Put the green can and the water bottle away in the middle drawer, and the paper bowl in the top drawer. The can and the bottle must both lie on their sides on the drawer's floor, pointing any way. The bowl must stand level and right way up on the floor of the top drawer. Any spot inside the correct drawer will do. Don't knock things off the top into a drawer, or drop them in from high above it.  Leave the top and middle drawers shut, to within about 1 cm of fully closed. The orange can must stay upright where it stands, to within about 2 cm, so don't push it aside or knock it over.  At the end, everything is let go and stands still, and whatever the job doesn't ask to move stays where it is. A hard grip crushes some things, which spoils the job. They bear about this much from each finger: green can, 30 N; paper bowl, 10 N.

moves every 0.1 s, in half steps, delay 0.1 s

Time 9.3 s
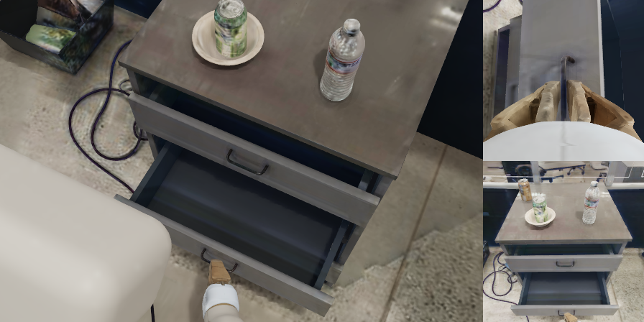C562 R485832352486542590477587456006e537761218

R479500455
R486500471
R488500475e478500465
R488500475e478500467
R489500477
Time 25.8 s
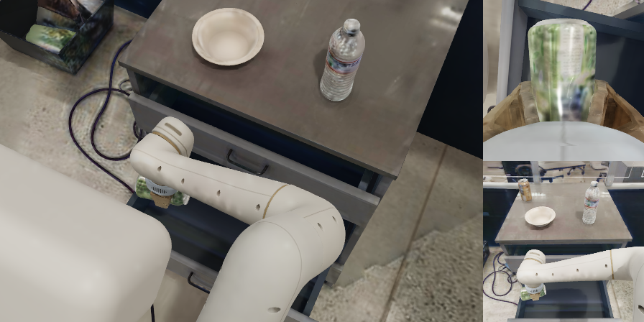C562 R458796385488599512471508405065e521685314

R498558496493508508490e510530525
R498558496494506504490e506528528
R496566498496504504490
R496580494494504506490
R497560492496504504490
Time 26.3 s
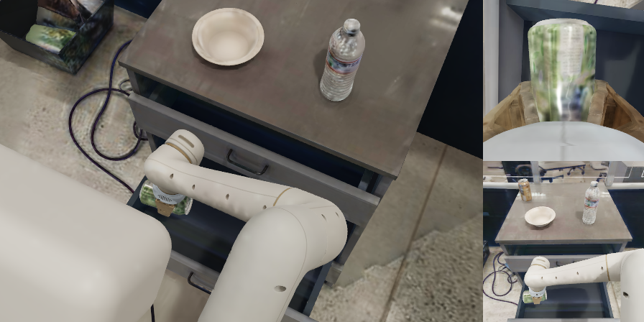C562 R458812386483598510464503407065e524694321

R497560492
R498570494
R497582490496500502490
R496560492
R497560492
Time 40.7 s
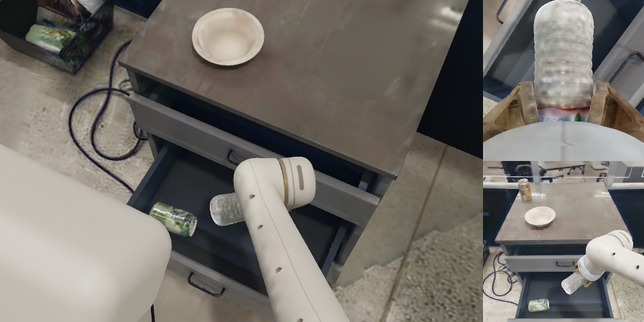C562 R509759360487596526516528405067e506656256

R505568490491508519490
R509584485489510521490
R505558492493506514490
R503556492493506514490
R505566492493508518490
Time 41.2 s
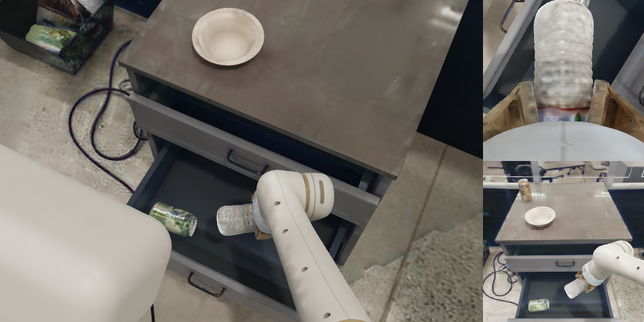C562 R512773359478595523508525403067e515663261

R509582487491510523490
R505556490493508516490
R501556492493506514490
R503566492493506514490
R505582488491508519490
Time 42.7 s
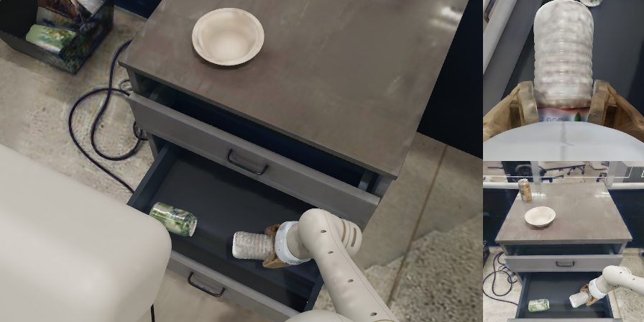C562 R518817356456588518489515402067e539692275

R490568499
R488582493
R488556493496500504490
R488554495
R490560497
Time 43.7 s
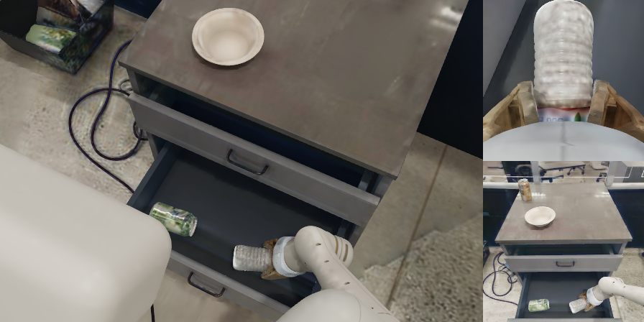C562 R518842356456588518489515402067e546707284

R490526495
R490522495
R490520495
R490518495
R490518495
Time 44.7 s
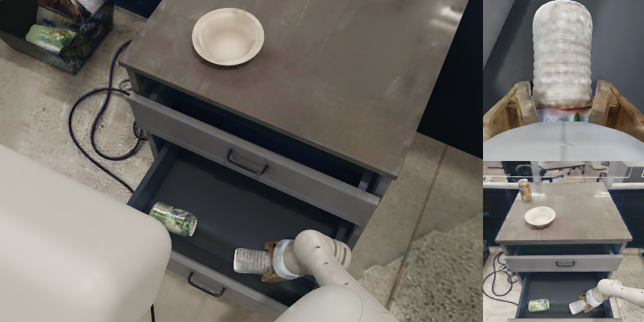C562 R518848357456588519489515402080e547712287

R487508489
R487508489
R491506491
R494504494
R496502496
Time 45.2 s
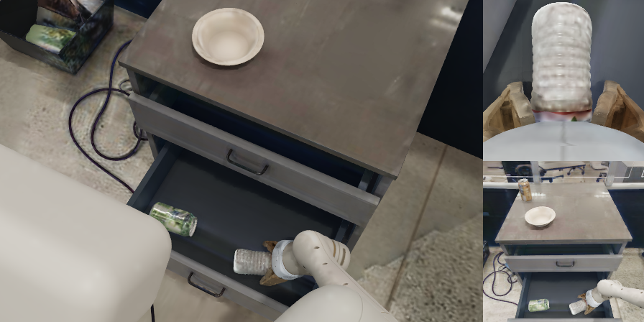C562 R517848356455588518489515402089e547712287

hold
hold
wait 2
R498472498508496497500
R498444496516492495500
R504410496525488490500
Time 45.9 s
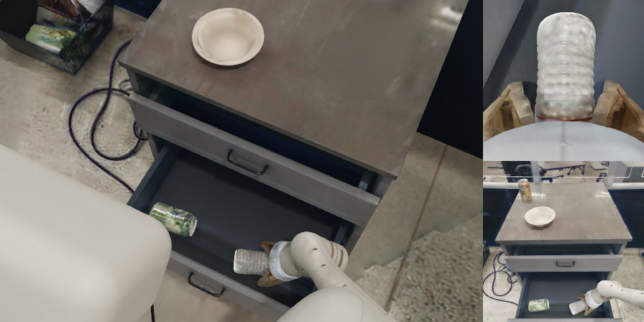C562 R515846355455587519491517402089e547711284

R504392496531486490500
R503386492533484488500
R503388486533486488500
R494404472533486488490
R487422459533486488490
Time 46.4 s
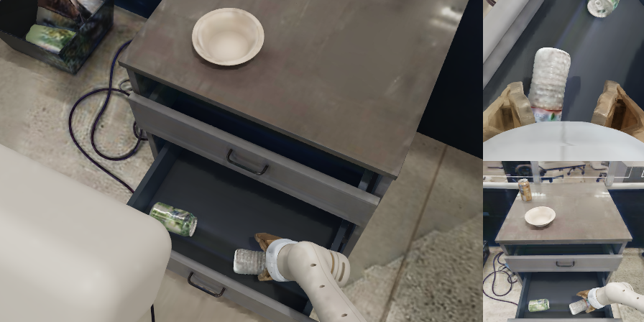C562 R513821353458583536508543410087e541698262

R479450445531488490481
R476468439527490490481
R481482445520494493481
R479490445520494493481
R472496440522490493481
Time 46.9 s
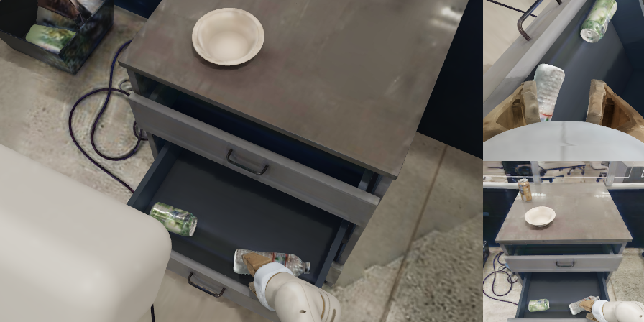C562 R506811341459576551522563425056e534695237

R466502432520490495481
R481500459512498497481
R484508461512498497481
R473514452520492495481
R466520438520492495483
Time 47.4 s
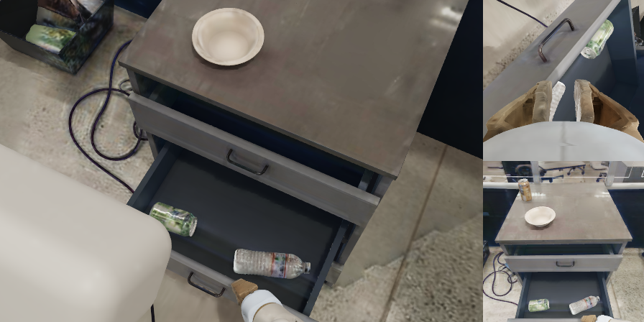C562 R499812329458569559531572438021e528701219

R479542459514496497490
R491564481508498499500
R493570490
R501560508
R509552523
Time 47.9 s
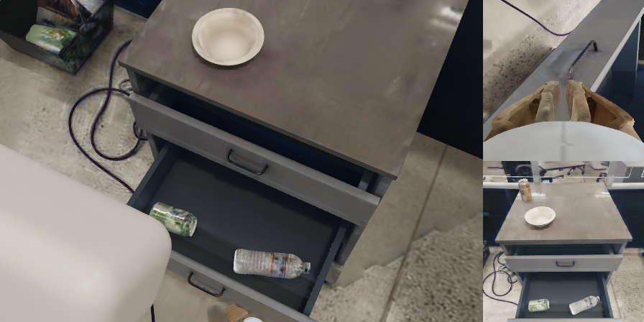C562 R495825321457565563535576445006e528715209

R514530535
R516512537
R518500533
R516500529
R516500529504502500500
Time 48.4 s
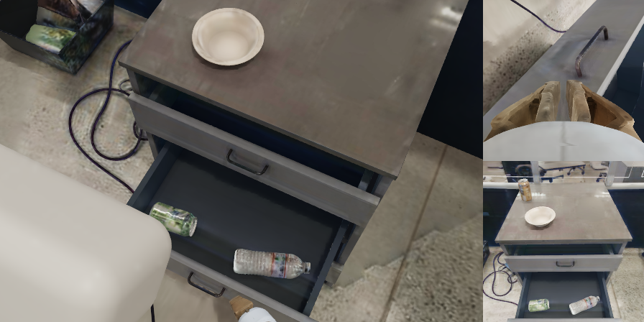C562 R498830328457564563535576446006e535720216

R516500533506502500500
R525500545508506501500
R532496556510510501500
R538496568512512503500
R541496572512512503500
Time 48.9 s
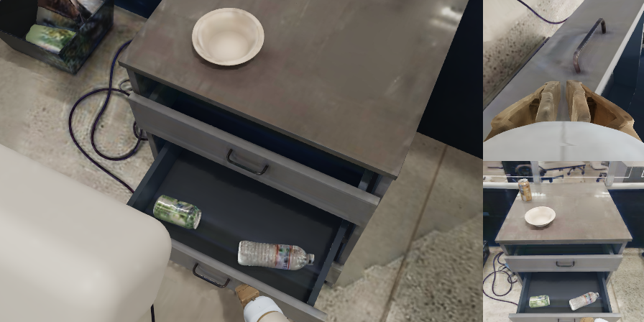C562 R502830337459560568531580448006e538725220

R538496570512514503500
R538496570512514503500
R539496572512512503500
R539496576512512505500
R527496552508508503500
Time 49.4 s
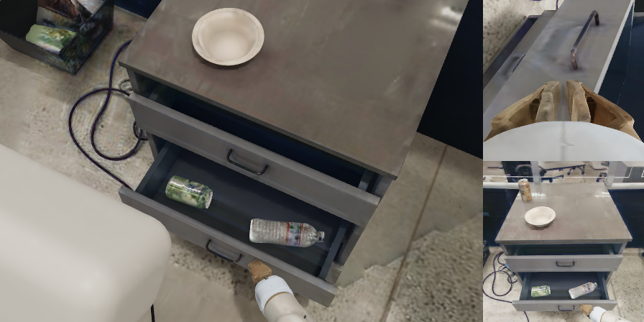C562 R510830353464552577523585453006e543735227

R529496552508510501500
R532498560510512503500
R537498572512512503500
R529496552510508501500
R527496548508508501500
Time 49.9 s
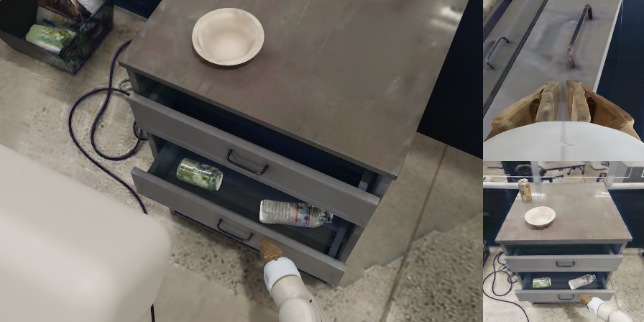C562 R517830367469545584516589458005e546743233

R527498550508510503500
R527498554510510503500
R527496548508508501500
R518496531506506502500
R516498525504504502500
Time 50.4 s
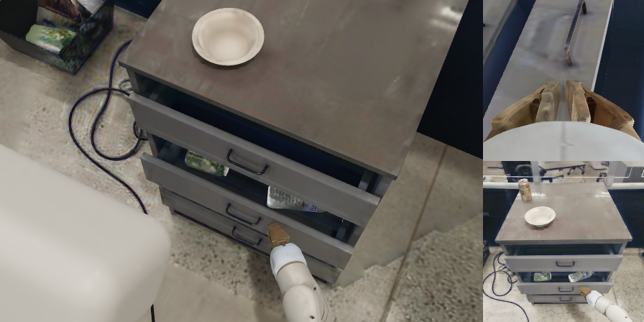C562 R522830378474539588511592463005e547750238

R515498523504504500500
R515498523504504500500
R515496521504504500500
R513496517
R513496517504504500500
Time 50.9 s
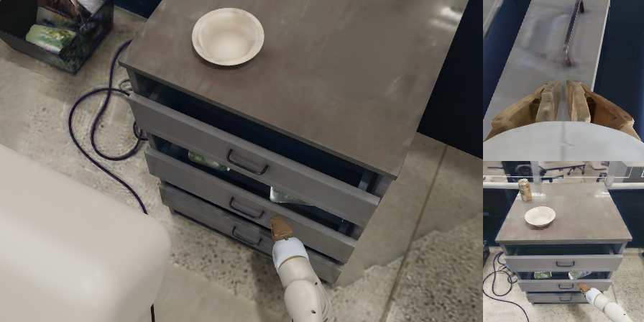C562 R524830382475536590508593465005e547754241

R513496517
R513496517
R513496513502504500500
R511496509
R508496505
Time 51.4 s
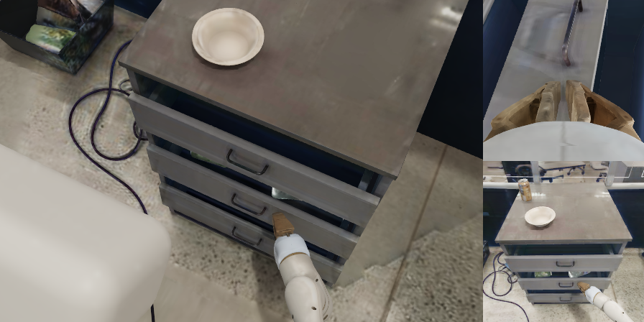C562 R525830384477535591507594466005e548755242

R506498504
R506498504
R506498502
R504498502
R504498502
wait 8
R491488477500500502500
R479476451498502504500
R481482457
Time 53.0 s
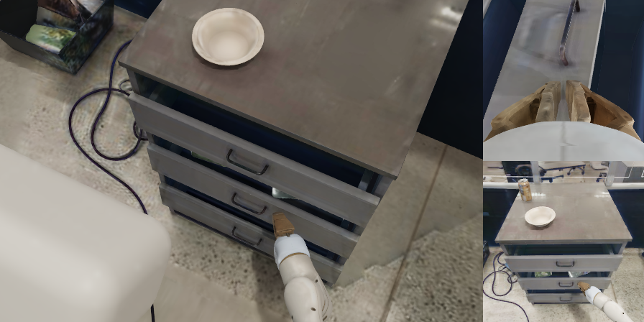C562 R525828383478534591506594467005e547753240

R473468446496500506500
R457448425495500512500
R462418432493500512534
R471396460493502510534
R477380489495502508522
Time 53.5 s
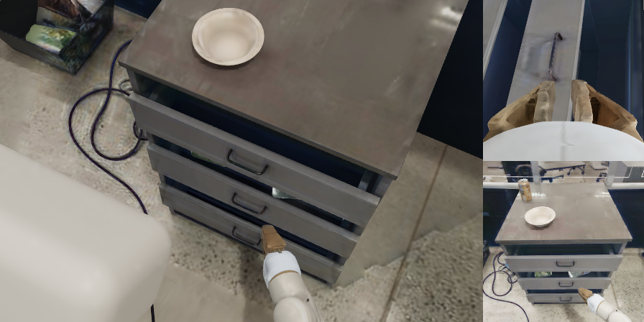C562 R517815369476535590495593463026e543737230

R478378503495500508505
R479378511495498508500
R479380511495498508500
R479382511495500508500
R479384511495500508500
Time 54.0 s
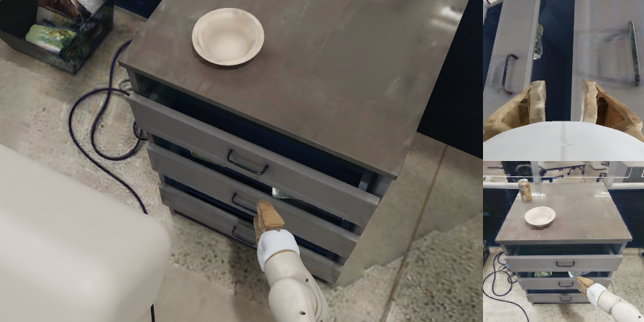C562 R512785372474536589483590459039e537707232

R476404526494500506500
R474424540494500504500
R471460550
R477490548498498500500
R478508537
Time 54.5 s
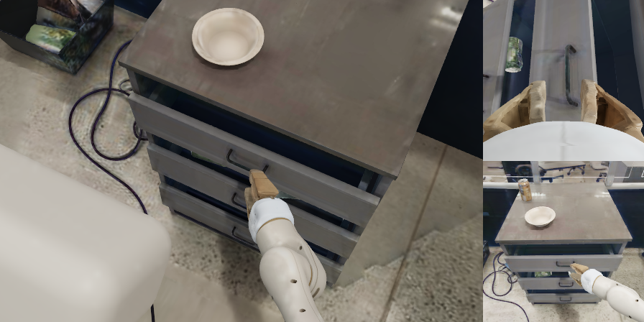C562 R507766381473537589477587456039e530689240

R483506523
R487508517
R489510517
R489512515
R489510511
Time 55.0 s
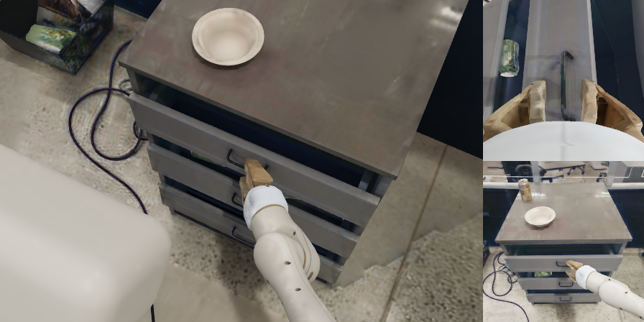C562 R505767387472537589477587456039e531686249

R491510509
R490510507
R492510506
R492510506
R492508504
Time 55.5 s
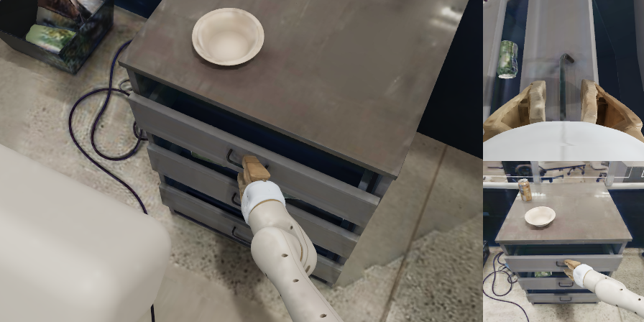C562 R504768390472537588477587456039e532686254

R494506500498498500460
R496504496498500500460
R498504496498500500475
R496504496498498500494
R498504496500498500495
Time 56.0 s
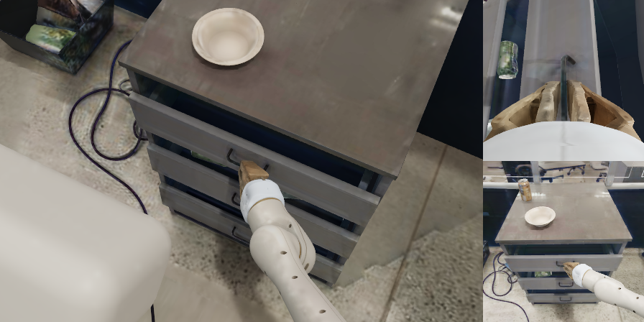C562 R504769391472538588477587456005e532685255

R496504496500500500495
R498504496498500500495
R498502496
hold
hold
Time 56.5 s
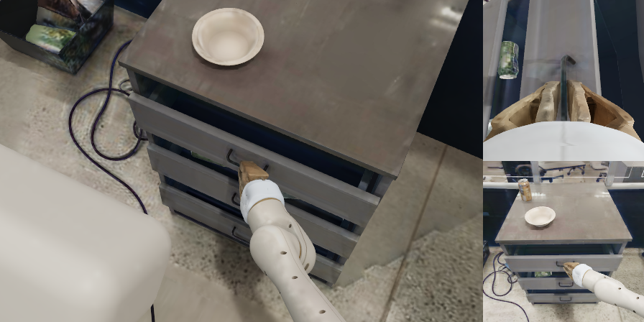C562 R503769391472538588477587455005e532685255

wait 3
R487502477
R475500453500498502495
R468500434500496502495e488510433
R468500432
R472500438502498502495
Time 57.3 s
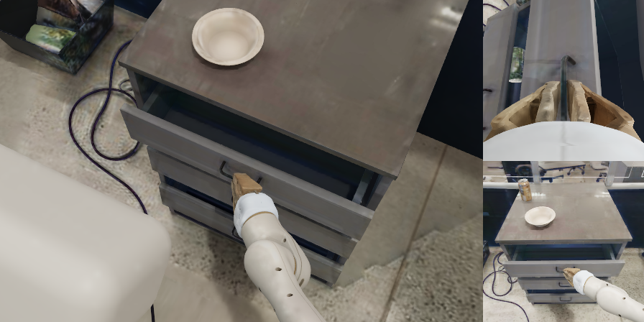C562 R499769381470538588478586455005e530686246

R470500436
R468500434502498502495
R470500434
R470500436502498502495
R470500434502498502495
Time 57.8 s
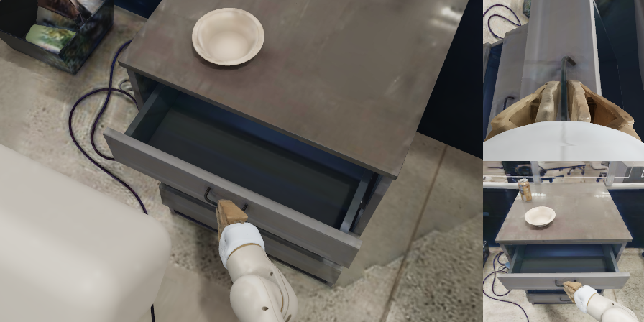C562 R491769365468537587478587455005e524689229

R470500434500498504495
R472500438
R477500445502498502495
R481500453e470534434
R486500463
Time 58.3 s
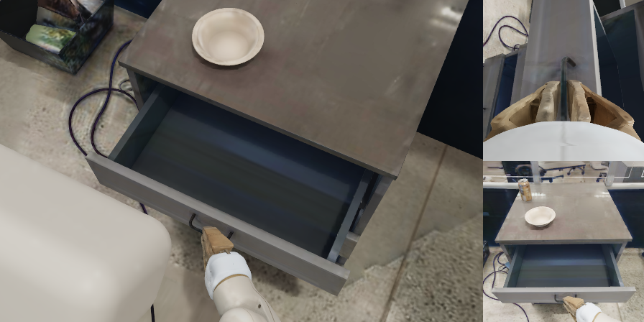C562 R483769351465536586478587455005e516694211

R491502477
R493502480
R493500480
R495500480
R495500486
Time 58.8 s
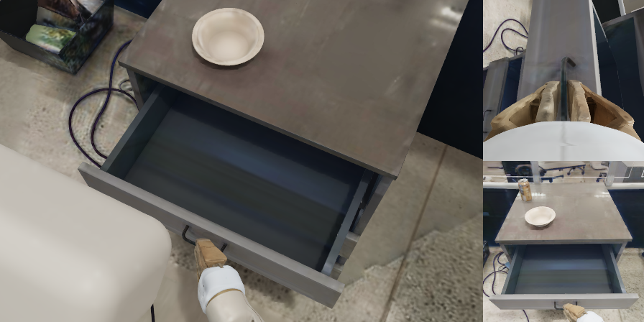C562 R480769345465536586478587455005e511698203

R497500488500500502495e491518479
R497500488e491520479
R497500488
R497500488
R500500494
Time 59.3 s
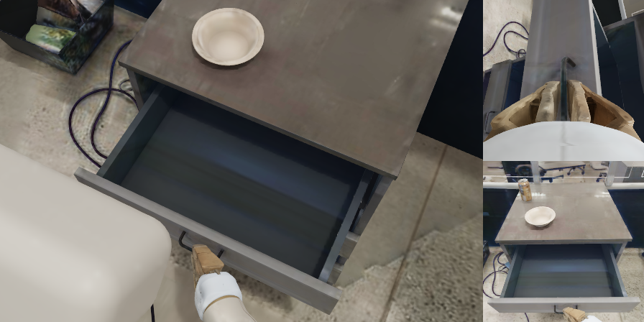C562 R478769342464536586478586455005e508701198

hold
hold
hold
R502500500502500500525
R502500500502500500525
R502500500500500500519
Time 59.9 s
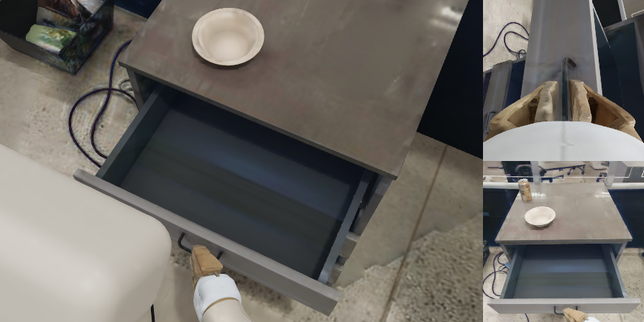C562 R478769341464535586477586455018e507702197

hold
hold
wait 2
R511482477
R519464455
R516424471498502494500
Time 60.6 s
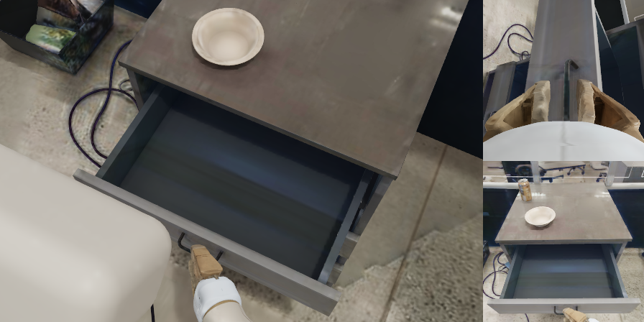C562 R478767337462537585479586453029e504701195

R500394496493500488500
R496384524489496483506
R499390540487496483506
R504398562487496481500
R509408576487494481500
